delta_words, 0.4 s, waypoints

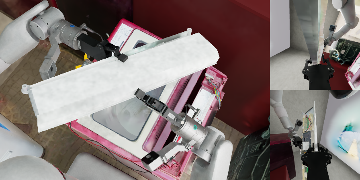R 6 667 205, -74 -54 39, 38 -82 -43, 14. L -41 689 292, 82 -16 -56, -4 94 -33, 44. Camera 1134, -1 95 31, 100 1 0

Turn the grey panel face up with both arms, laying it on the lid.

R up 2 near 1 tipaway 1 close 14 L left 2 up 7 tipaway 1 tipright 1 close 44
